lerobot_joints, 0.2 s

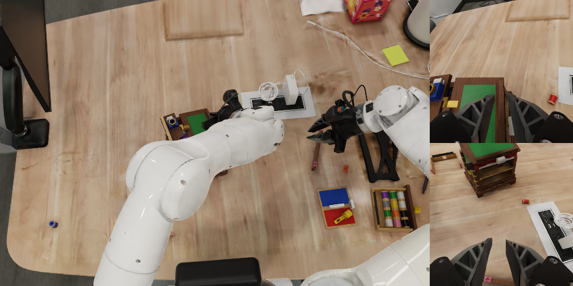R joints -143 34 114 -77 70 -10 59, 455 -294 191, 14 63 -77, 98 -21 0, 18. L joints 147 115 -121 -71 159 -4 57, 531 -26 194, 58 36 -73, 28 -93 -23, 17. Camera 16 -1 1169, 40 -2 -91, -7 -100 -1
{"right_j1.pos": -143.1, "right_j2.pos": 33.5, "right_j3.pos": 113.5, "right_j4.pos": -77.3, "right_j5.pos": 69.7, "right_j6.pos": -9.8, "right_j7.pos": 59.4, "right_grip.pos": 22, "left_j1.pos": 146.8, "left_j2.pos": 115.2, "left_j3.pos": -120.5, "left_j4.pos": -71.4, "left_j5.pos": 159.0, "left_j6.pos": -4.1, "left_j7.pos": 57.0, "left_grip.pos": 21}

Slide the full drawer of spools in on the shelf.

{"right_j1.pos": -143.1, "right_j2.pos": 33.5, "right_j3.pos": 113.5, "right_j4.pos": -77.3, "right_j5.pos": 69.7, "right_j6.pos": -9.8, "right_j7.pos": 59.4, "right_grip.pos": 21, "left_j1.pos": 146.9, "left_j2.pos": 115.2, "left_j3.pos": -120.5, "left_j4.pos": -71.4, "left_j5.pos": 159.0, "left_j6.pos": -4.1, "left_j7.pos": 57.0, "left_grip.pos": 20}
